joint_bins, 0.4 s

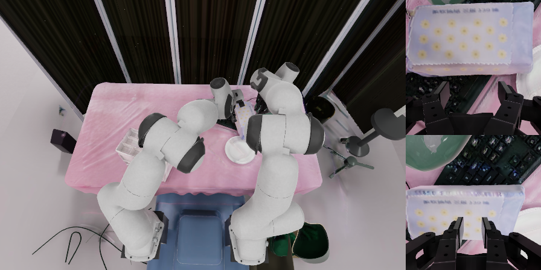R joints 11 25 -23 -109 26 124 2, 604 -320 157, -3 22 -97, -96 -28 -3, 24. L joints -48 35 14 -101 -39 148 24, 583 -182 129, 12 -34 -93, -97 -26 -3, 60. Camera -112 -8 1159, 48 -1 -88, 3 -100 2

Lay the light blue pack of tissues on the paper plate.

119 141 129 143 133 123 123 70 133 131 122 132 131 129 127 179
